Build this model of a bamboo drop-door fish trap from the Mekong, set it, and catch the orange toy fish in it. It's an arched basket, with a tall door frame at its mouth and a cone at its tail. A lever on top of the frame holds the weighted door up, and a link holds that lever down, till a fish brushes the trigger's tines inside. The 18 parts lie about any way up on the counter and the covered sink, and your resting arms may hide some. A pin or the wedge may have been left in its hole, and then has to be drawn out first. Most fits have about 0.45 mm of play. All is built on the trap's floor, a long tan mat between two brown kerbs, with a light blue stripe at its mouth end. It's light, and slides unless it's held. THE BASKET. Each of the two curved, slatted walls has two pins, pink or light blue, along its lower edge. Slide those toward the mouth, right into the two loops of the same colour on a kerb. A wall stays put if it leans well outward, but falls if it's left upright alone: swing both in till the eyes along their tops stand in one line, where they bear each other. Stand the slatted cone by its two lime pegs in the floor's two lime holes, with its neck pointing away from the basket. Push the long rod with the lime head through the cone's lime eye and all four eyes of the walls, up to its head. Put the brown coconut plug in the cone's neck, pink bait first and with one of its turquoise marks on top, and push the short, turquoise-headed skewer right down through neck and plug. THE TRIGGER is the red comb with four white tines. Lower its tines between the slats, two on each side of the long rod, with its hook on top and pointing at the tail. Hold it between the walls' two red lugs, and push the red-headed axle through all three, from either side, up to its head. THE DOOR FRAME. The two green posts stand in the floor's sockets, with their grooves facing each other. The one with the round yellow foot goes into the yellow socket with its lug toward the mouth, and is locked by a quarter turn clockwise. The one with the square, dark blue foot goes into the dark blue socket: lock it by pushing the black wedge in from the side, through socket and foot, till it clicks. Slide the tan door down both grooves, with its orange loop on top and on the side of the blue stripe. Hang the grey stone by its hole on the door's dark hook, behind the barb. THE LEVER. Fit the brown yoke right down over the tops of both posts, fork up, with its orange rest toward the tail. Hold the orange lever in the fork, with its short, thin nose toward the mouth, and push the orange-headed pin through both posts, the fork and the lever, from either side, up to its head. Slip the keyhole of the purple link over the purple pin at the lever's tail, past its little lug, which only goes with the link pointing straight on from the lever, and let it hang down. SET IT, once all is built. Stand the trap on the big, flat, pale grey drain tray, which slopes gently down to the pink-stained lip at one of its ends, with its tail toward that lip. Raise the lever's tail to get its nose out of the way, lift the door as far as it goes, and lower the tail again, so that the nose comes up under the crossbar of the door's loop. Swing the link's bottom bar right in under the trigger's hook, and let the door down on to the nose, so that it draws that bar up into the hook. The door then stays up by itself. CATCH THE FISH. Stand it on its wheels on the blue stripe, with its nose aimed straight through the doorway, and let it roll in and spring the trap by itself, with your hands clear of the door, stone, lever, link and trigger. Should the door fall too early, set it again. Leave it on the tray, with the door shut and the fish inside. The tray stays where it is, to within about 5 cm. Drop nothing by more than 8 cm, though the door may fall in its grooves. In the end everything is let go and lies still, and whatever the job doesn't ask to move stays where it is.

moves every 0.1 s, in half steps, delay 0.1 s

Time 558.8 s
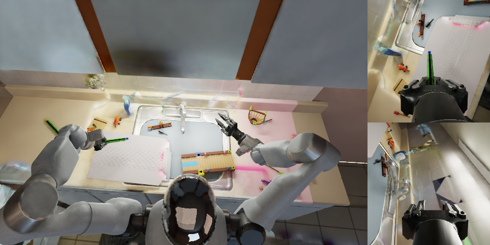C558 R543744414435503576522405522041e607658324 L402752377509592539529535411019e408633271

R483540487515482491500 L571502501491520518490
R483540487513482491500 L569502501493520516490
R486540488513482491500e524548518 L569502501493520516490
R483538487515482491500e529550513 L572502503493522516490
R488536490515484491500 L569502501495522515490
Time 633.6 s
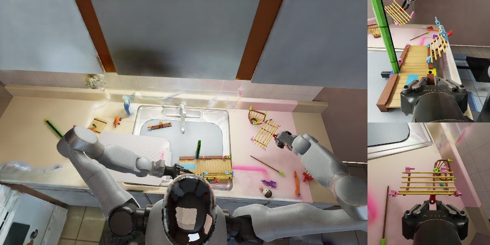C558 R627767397502580560546446570017e621651281 L514798350586550502503498400020e393687344

R433488501501466482490
R430488497500466480490
R425488492500464480490
R423486490500464480490
R422484488501466482490
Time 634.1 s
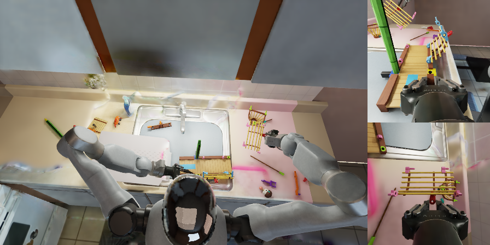C558 R611764396498580561513440579017e614644283 L514798350586550502503498400020e393687344

R421482491501466482490
R423482490501464482490
R423482490500464480490
R425482490500466480490e454472505
R423484490501464482490
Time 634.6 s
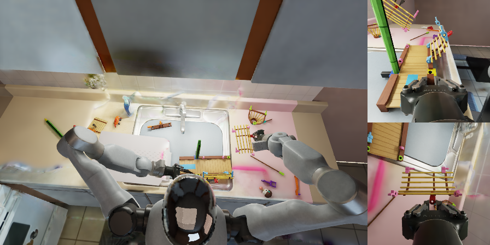C558 R593760394494580559478441578017e606638284 L514798350586550502503498400020e393687344

R427490491500464480490
R433492492500466480490
R440502493500466480490
R446510494500466480490
R450520493498466478490
